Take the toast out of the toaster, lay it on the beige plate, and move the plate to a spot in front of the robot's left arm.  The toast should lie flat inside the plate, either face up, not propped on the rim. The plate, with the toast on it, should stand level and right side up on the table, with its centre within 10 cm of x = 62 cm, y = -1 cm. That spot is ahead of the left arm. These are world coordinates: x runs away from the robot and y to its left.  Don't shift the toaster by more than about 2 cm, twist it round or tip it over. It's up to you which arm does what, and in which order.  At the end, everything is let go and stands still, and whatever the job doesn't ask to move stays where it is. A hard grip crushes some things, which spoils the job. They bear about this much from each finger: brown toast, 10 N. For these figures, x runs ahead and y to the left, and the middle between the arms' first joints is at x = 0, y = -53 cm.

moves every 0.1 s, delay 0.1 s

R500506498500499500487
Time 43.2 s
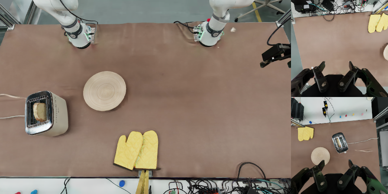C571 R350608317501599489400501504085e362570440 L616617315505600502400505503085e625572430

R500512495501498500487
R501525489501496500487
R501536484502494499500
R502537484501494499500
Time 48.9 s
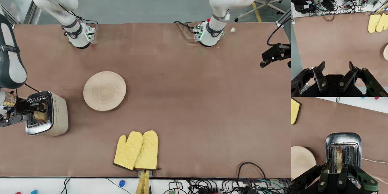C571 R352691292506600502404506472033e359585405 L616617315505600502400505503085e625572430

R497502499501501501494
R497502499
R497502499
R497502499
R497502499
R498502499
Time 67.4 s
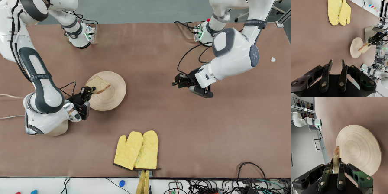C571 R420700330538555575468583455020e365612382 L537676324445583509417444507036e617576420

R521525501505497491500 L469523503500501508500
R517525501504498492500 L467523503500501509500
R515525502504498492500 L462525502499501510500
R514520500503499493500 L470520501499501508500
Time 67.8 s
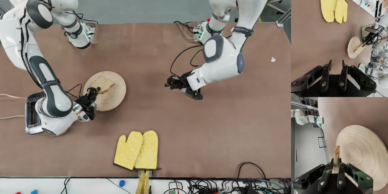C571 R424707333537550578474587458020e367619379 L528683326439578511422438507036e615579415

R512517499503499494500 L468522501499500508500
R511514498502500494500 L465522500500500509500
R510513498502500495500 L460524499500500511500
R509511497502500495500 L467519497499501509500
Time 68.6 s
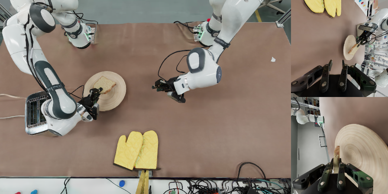C571 R425712334537547580477588459020e367624377 L510697329428568513432427507036e611587403

R509506496501500496500 L465521497500500509500
R507506497501500496500 L463522496500500509500
R504505498 L458524496499500510500
R500503498 L465520496499499508500
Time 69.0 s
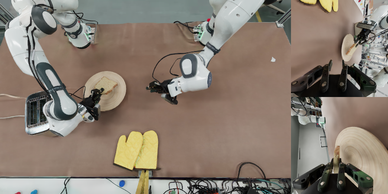C571 R428713333539545580480589460020e368626376 L501704330423562514438422507036e609594397

R498500499 L464522496499499509500
R498498499 L464521496499499509500
R499497500 L464520496499499509500
R499498501 L469517495499499507500
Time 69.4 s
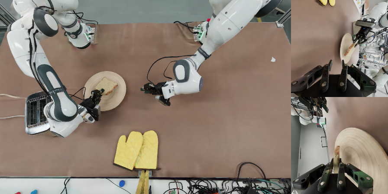C571 R428714333540544580481590460020e368628376 L492711331419556515444417507036e606601391

R499499502 L472515495499499507500
R499499502 L476512495499499506500
R499499502 L478509495499499506500
R499499502 L481507495499498505500
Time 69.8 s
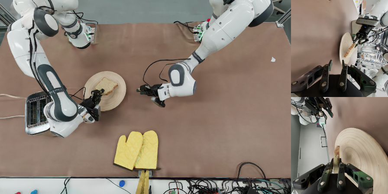C571 R428714332540544580481590460020e369628376 L486716332416552516449414507036e604608386

R499499502 L483505495499498504500
R499499502 L485505496499498503500
R499499502 L486504497499499503500
R499499502 L486505497498499503500
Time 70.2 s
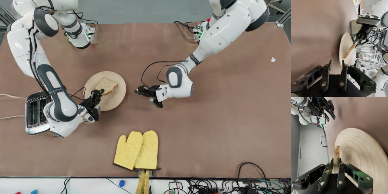C571 R428714332540544580481590460020e369628376 L483718331415549516451413507036e603612385

R500499502 L486505497498499504500
L488504497499498503500
L490502496499498503500
L492500496
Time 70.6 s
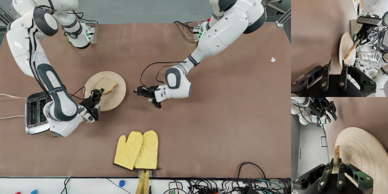C571 R427713333539544581480590460020e369627376 L480720332414548517452412507036e602614384

L493499496
L494499497
L494499497
L495500498
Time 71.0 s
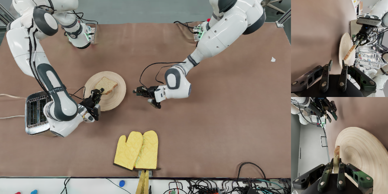C571 R427713333539544581480590460020e369627376 L480720331413547516453412507036e602615383

L496500499
L498500499
hold
hold
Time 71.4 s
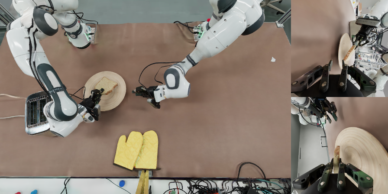C571 R427713333539545580480590460020e369627376 L478720331413546515454411507036e602616383

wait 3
R499506499 L500501501
R497512498501499500500 L499501501
R496516497501498500500 L495503501
R496520496501497499500 L492504501
R497517496501497499519 L487506500
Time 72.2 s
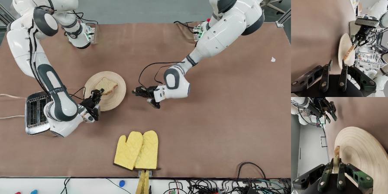C571 R427715333539544581480590460020e368628376 L478720331413546515454411507036e601616383

R498513495501497500519 L484508500
R497508496501497500518 L480510500
R497505496500497501507 L478511499
R496506495496497503500 L478511499
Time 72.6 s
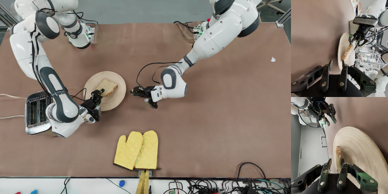C571 R427718333540543581481590461038e369631375 L474722332413546514454411508036e599619383

R494509493493497505500 L479511499
R493514488486497507500 L481511499501500498500
R491517483480498510500 L483511498
R487513479477498511500 L484511499
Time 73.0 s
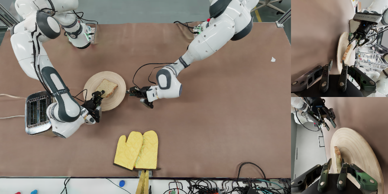C571 R427721330538550578478587455038e370629375 L467724332412546514455411508036e595623383

R482506478477498512500 L485511499
R478492475480498511500 L485511500
R475481472483499510500 L485511500
R480482479488499507500 L490509499
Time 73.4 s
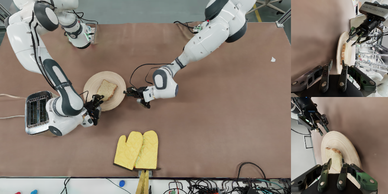C571 R424724322532569565470572438038e371621378 L462727333412546514455411508036e591627383

R479479478491501505500 L491509499
R478478477493502505500 L492509499
R477477474493503505500 L492509500
R474473470494504505500 L492508500
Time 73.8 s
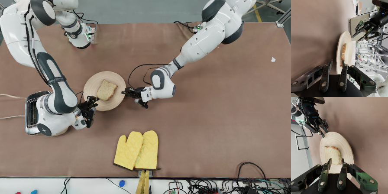C571 R418717315530576558467565432038e371615381 L459729333412545514455411508036e589630384

R473469468495505504500 L492508500
R474469470496505504500 L493507500
R478475476498505504500 L495507500
R481479480498505504500 L497506499
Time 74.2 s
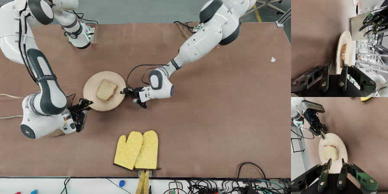C571 R412709307531580552463560429038e369614381 L457730333412545514455411508036e587632384

R484482483499504504500 L498506499
R486485486499504504500 L498505499
R487486487500504504500 L498505500501501497500
R489489489500504504500 L498504500501501497500
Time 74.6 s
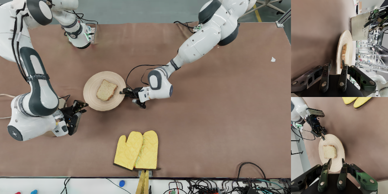C571 R408704302531581549460558429038e368614381 L456731333412545513455411508036e586633384

R490490490500503504500 L499504500501501497500
R492494492501502503500 L500504500501501497500
R492494493501502503500 L500504500501501497500
R492495492501503503500 L500504500501501497500
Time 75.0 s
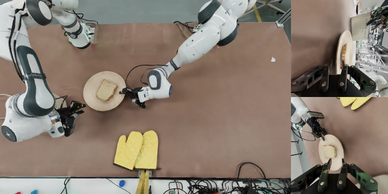C571 R406701300531582548459557429038e367614381 L455731333412546513455411508036e585633384

R491495490501503503500 L499504500
R491496491501503503500 L499503500
R493498492501502503500
R494499494501502503500
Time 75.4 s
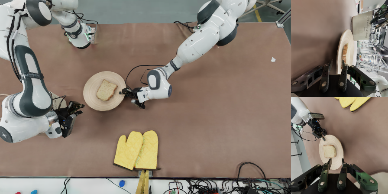C571 R405699299531582547458557429038e367614381 L455732333413547514453412508036e585634385

R495500495501502503500
R496501495501502503500
R496501496501502503500
R496501496501502503500
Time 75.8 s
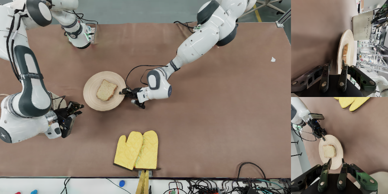C571 R404699299531582547457557430038e367615380 L455732333413548514453412507036e585634385

R497500496
R499500497
R501500498
R502500499
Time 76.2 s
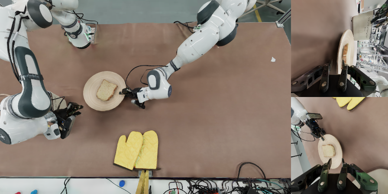C571 R403700298530583547455556431038e367616380 L455732333413548514453412507036e585634385

R502499500
R501499501
hold
hold
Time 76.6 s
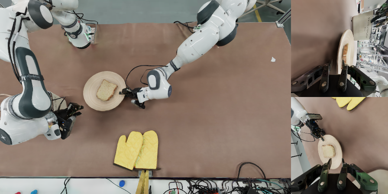C571 R404700297530583547455556431038e367617379 L455732333413548514453412507036e585634385

hold
hold
hold
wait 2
L500500500500500500464
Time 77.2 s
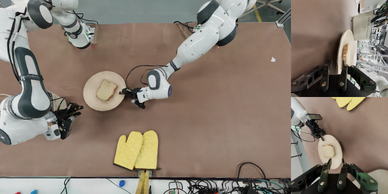C571 R403700297530583547455556431038e366617379 L455732333413548514453412507036e585634385

L500500500500500500464
L500500500500500500465
L500500500500500500480
L501500500500500500491
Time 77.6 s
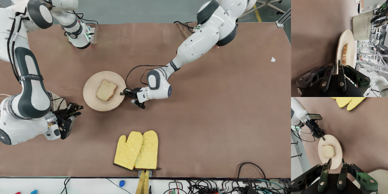C571 R403700297530583547455556431038e366617379 L455732333413547514453412507010e585634385

L501501500500500500491
L501501500500500500491
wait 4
L501497500
L501494500
L501484500500500501491
L500475501
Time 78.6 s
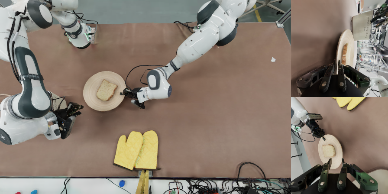C571 R403699298530583548455556431038e366617380 L455732333413547514453412507010e585634385

L500468501500501502491
L501464502
L502466504
L503470506502501502491
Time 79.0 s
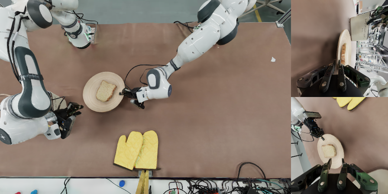C571 R403699298530583548455556431038e366617380 L454727332413547514454412508009e585632385

L504477508
L505482508
L505484507
L505484507
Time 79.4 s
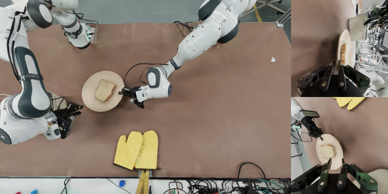C571 R403699298530583548455556431038e366617380 L454725332413547514454412508009e585630386

L504483506
L503484506
L503488505
L502493503
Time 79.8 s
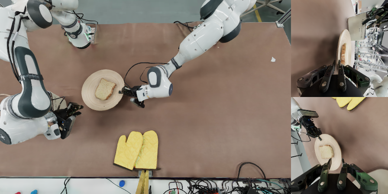C571 R403699298530583548455556431038e366617380 L454722333412546515455411508009e587628385

L500498502
hold
L498502499
L497501498
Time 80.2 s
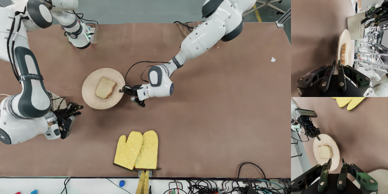C571 R403699298530583548455556431038e366617380 L455720334413546516455411507009e588626385

L497501497
L497501497
L497501497
L497501497
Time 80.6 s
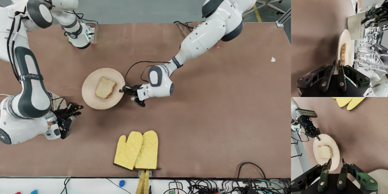C571 R403700298530583548455556431038e366617380 L455720334412545516455411507009e588626385

L497501497
L498501497
L498501497
L498501498
L498502498
L498502499
L499502499
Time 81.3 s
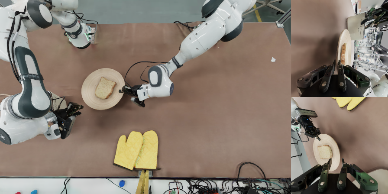C571 R403700298530583548455556431038e366617380 L455720334412545515455411506009e588627385

hold
hold
hold
hold
